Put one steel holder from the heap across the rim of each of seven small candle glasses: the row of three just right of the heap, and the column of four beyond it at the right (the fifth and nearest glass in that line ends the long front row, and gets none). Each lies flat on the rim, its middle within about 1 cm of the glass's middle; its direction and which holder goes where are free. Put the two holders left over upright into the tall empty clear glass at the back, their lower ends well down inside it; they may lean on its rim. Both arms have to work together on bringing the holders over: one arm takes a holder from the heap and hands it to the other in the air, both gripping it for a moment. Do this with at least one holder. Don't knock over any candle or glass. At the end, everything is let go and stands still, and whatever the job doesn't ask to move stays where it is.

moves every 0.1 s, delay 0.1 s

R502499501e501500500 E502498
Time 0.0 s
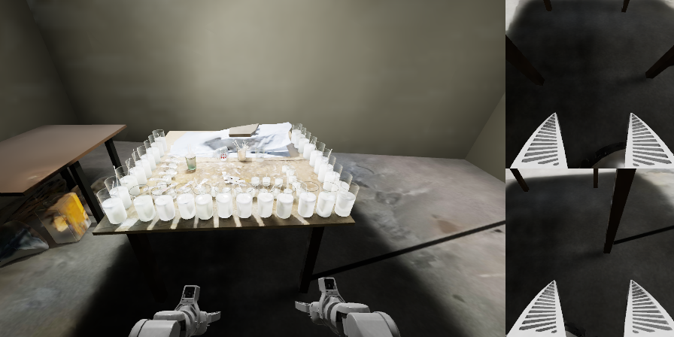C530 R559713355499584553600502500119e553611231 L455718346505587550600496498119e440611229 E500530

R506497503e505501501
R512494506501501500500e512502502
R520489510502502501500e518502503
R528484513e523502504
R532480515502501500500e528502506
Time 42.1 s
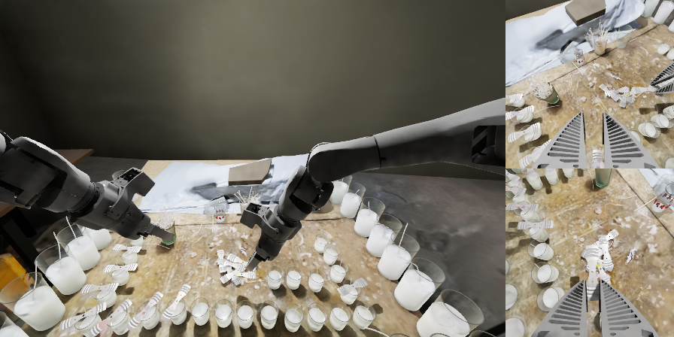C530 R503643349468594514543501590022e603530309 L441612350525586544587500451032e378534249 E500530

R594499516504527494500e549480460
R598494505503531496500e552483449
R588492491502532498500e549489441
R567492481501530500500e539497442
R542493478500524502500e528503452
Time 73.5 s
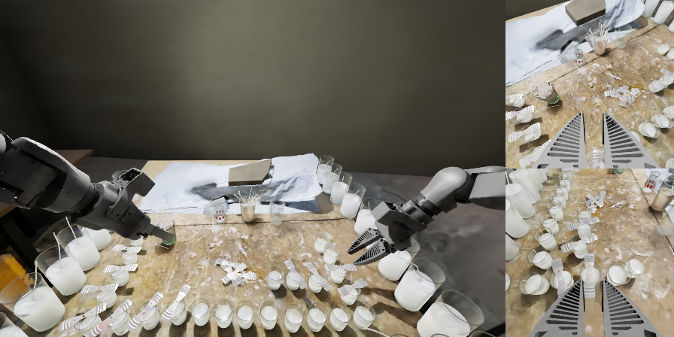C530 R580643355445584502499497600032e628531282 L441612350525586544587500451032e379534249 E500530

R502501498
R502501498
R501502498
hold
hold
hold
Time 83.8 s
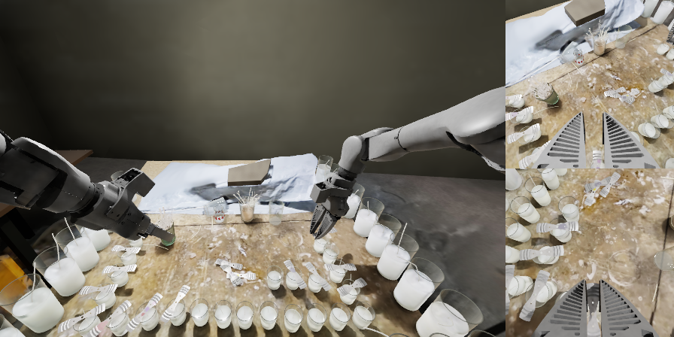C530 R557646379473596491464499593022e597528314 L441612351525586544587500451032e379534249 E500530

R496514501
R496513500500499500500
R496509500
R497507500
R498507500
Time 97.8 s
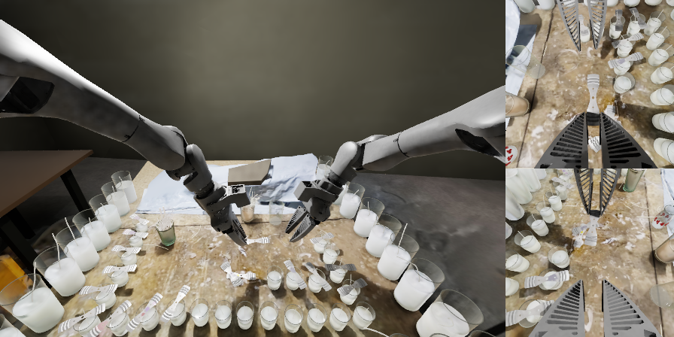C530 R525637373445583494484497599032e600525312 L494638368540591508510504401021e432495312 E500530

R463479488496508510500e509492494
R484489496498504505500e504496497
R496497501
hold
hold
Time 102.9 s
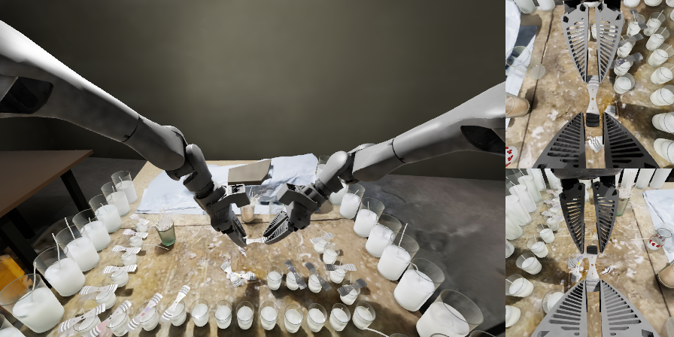C530 R511637369439579497492498600022e600523312 L494638368540591508510504401032e431494311 E500530

L493486500
L492486501
L493490501
L496495501
L497499500
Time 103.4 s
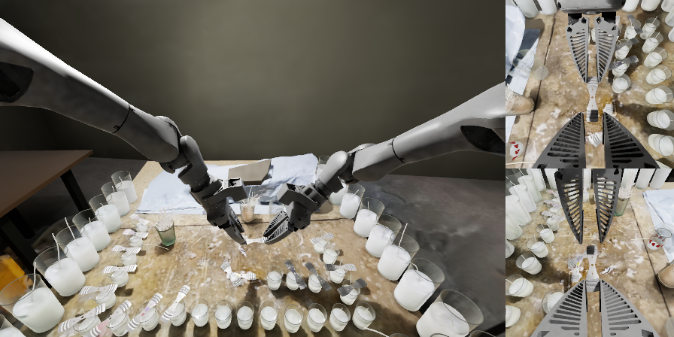C530 R511637369439579497492498600022e600523312 L492632368541591508510504401032e429491309 E500530

L497501500
L497501501
L498501501
L498501501
L498500501
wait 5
R501500499501499499500e499498500
R504501498503495495500e497494502
R510501499506490490500e492488504
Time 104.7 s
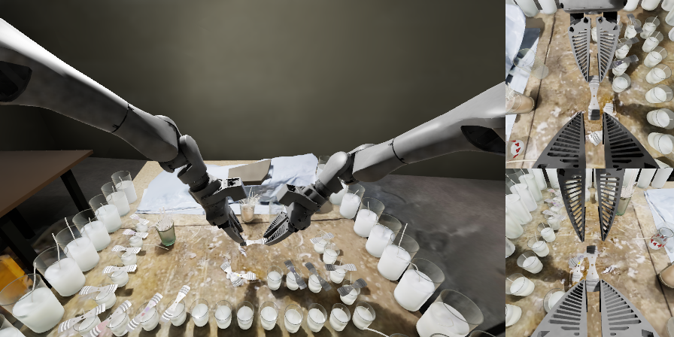C530 R513639368442581496489497599022e599521312 L492632368540591508510504401032e429491309 E500530

R513499502509485487500e487482505
R519496507512482483500e484477506
R527494514514480479500e481473505
R530487525517478477500e479471504
R532479535519477476500e478469502
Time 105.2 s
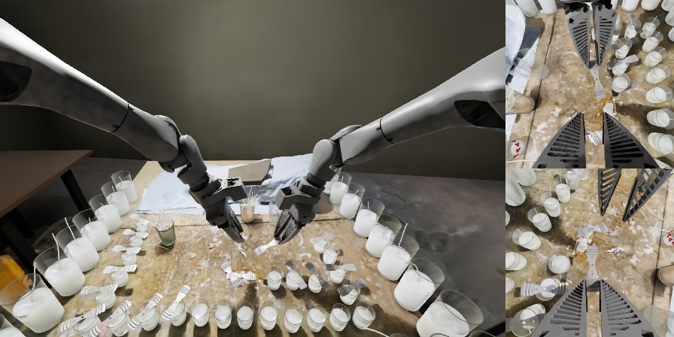C530 R524639371469595500458487590022e593512314 L492632368540591508510504401032e429491309 E500530

R529469542519478477500e477468500
R526461548520479477500e478469498
R523456550520481478500e479471496
R514454547518483481500e481474495
R507456540516486485500e484478495
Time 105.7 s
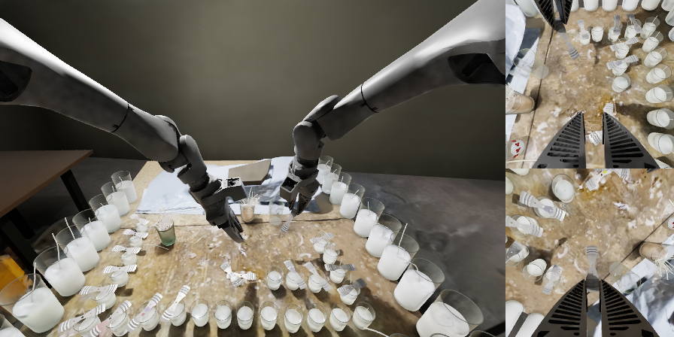C530 R541624393504596528422485561022e583498313 L492632368540591508510504401032e429491309 E500530

R503464530512490489500e488483495
R500476519507494494500e492490497
R499489509503497497500e497496499
R500496504
R499498502
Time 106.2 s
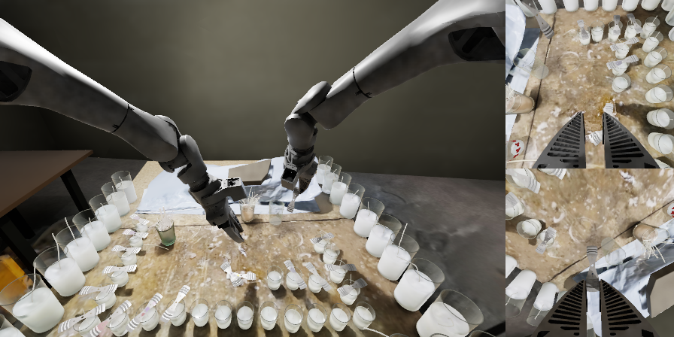C530 R543613404513589543414489549022e578492312 L492632368540591508510504401032e429491309 E500530

R498498501
R498498501
R498499501
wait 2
R500502507503498498500e497502502
R499507524509492492500e488509507
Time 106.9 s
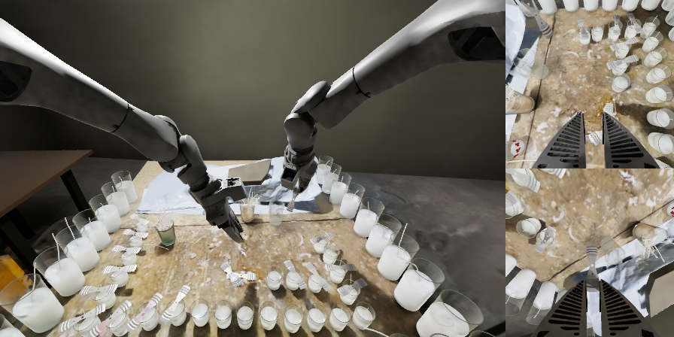C530 R543612405513589544413489548022e577493312 L492632368540591508510504401032e429491309 E500530

R490514539514485488500e478518512
R475518541516480487500e473523514
R462516534515479489500e474524512
R468513519509485493500e482518508
R487509505503494497500e492509504
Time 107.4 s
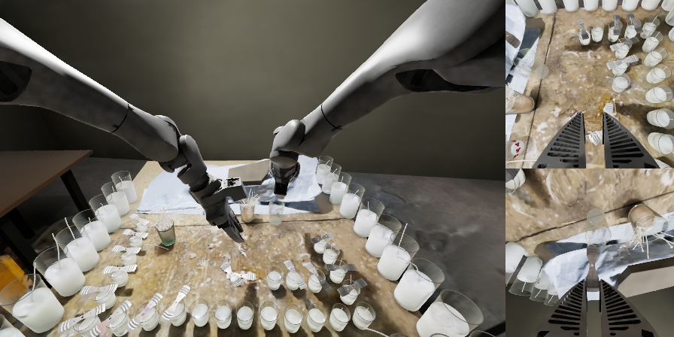C530 R532615424511572569402497519022e568500317 L492632368540591508510504401032e429491309 E500530

R499504501
R502503500
R503503499
R503503499
R503503500
R502502500
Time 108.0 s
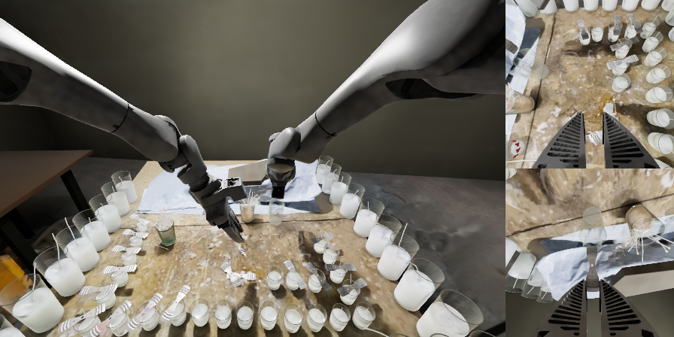C530 R530617425510570570401499516022e566502317 L492632368540591508510504401032e429491309 E500530

hold
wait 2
R498506500
R496512500499500501500
R496510500
R498510500
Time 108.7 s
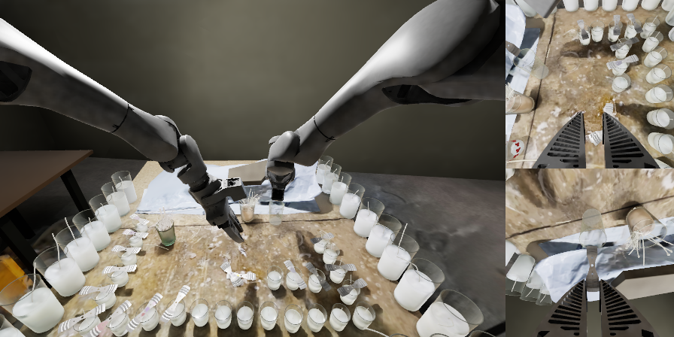C530 R529620425510571570401498516022e566504318 L492632368540591508510504401032e429491309 E500530

R498513500
R499515500
R500515500
R500515500
R500515500
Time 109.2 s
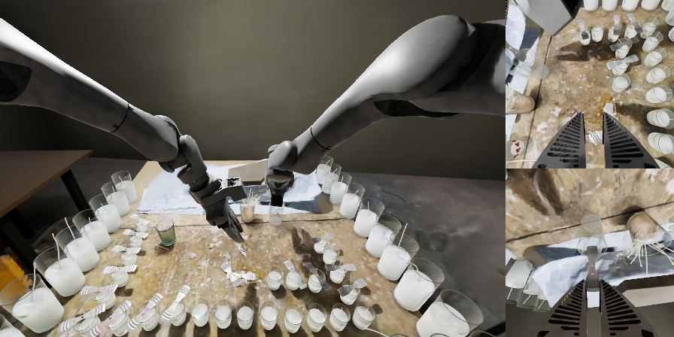C530 R529627425510571570401498516022e565509319 L492632368540591508510504401032e429491309 E500530

R500510500
R499510500
R499512501
R500515500
R500515500
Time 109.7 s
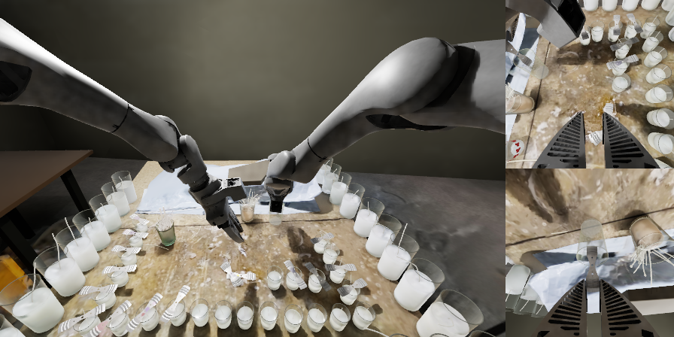C530 R529633425510571570401498516022e565514320 L492632368540591508510504401032e429491309 E500530

R500515500
R499515500
R499509500e504512502
R499506500e505509501
R501507500
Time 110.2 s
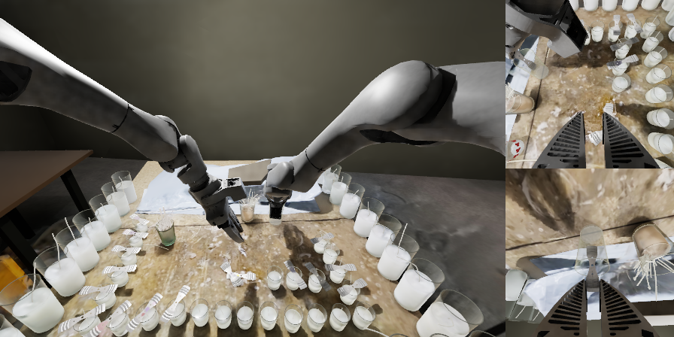C530 R529638425510571570401499515022e564519321 L492632368540591508510504401032e429491309 E500530

R500505500
R499503501
R499501501500500500514
R499500500500500500510
R499500500500500500505
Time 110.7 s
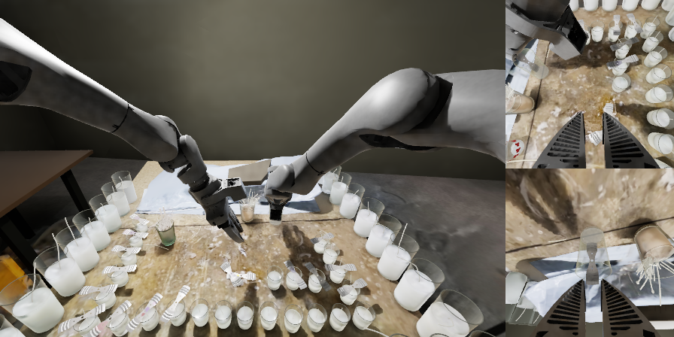C530 R529640425510571570401498516030e565521321 L492632368540591508510504401032e429491309 E500530

hold
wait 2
R499495500
R499490500
R498487496
R498488491
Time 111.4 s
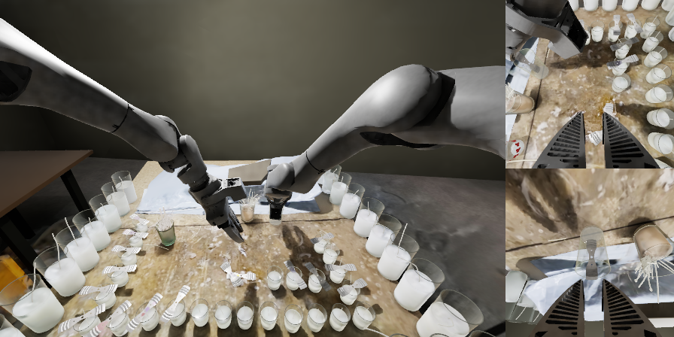C530 R529639425510571570401499515032e565519321 L492632368540591508510504401032e429491309 E500530

R499487490
R499487490
R499487490
R499490493
R500494498
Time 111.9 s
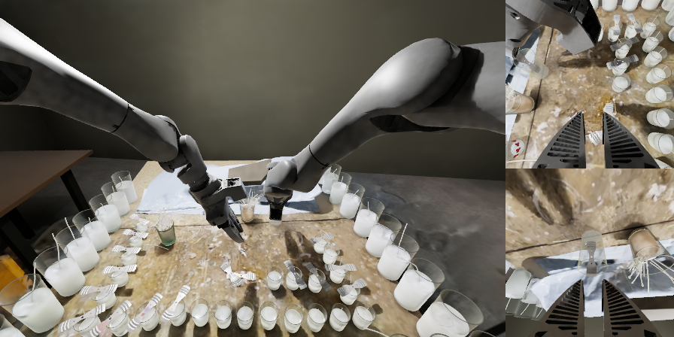C530 R528634419510571570401499515032e566513320 L492632368540591508510504401032e429491309 E500530

R500497500
R500498500
R500498500
R501498501
hold
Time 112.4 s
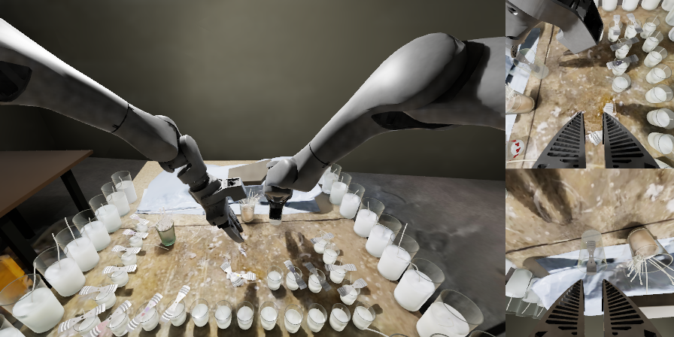C530 R528633419510571570401499515032e566512320 L492632368540591508510504401032e429491309 E500530

hold
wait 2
L502501502500501499500e501503502
L508503508502506498500e503509506
L515506514503512497500e507518511
L519511515503518496500e511526515
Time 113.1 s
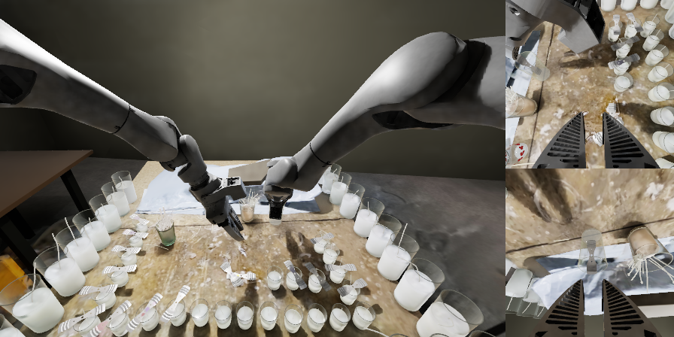C530 R528633419510571570401498515032e566512320 L494632372542590507502507400032e431495311 E500530

L516518511504522497500e513533517
L510526502503526499500e514538517
L500533492501529502500e515543516
L487540484500529505500e516545514
L476543477498528507500e515543511
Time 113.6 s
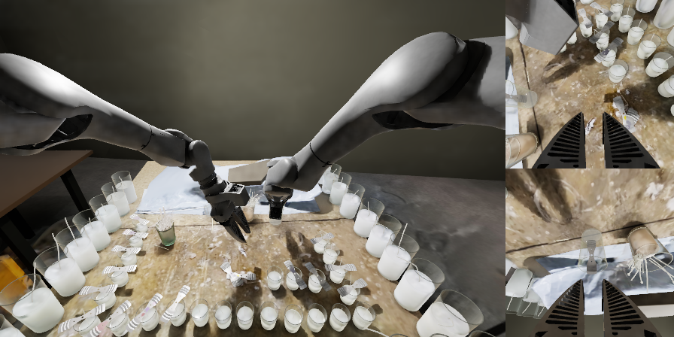C530 R528633419510571570401498515032e566512320 L494643374541591494461511409032e436510317 E500530

L469541474497525509500e514541508
L466538475496521509500e512535505
L471529479496516507500e510529503
L482519485497510504500e506518501
L495508492499504502500e502507500
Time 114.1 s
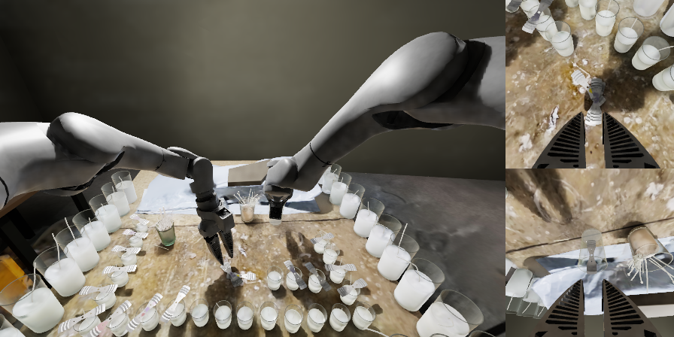C530 R528633419510571570401498515032e566512320 L477660365521595477429498430032e442526321 E500530

L502503496
L503501498
hold
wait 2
L502505502
L502511503502501500500
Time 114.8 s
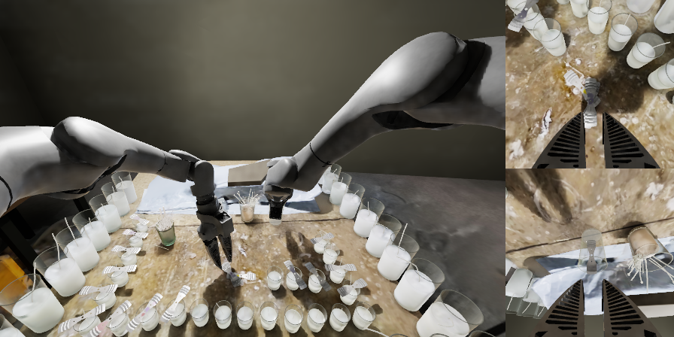C530 R528633419510571570401498515032e566512320 L477661365520595477429498430032e443528321 E500530

L502512500
L502509497
L501507497
L501506497
L501505497
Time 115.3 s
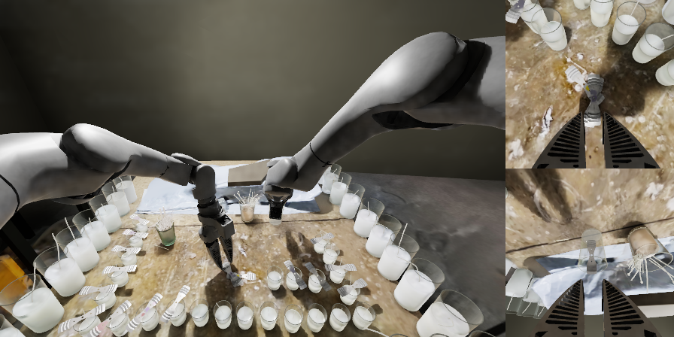C530 R528633419510571570401498515032e566512320 L477665365519596479428499430032e444530321 E500530

L501504497
L502503497
L502503498
L501503498
L501503497
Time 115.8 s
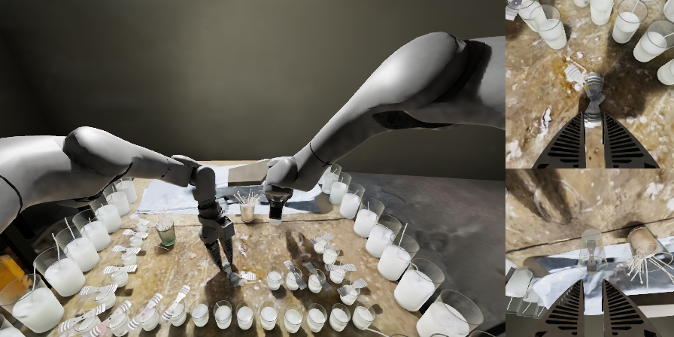C530 R528633419510571570401498515032e566512320 L477666365519596479428499430032e444531321 E500530

L501503497
L501502497500500499495
L502502497500500499495
L500501498499500500495
L499500500499500500495
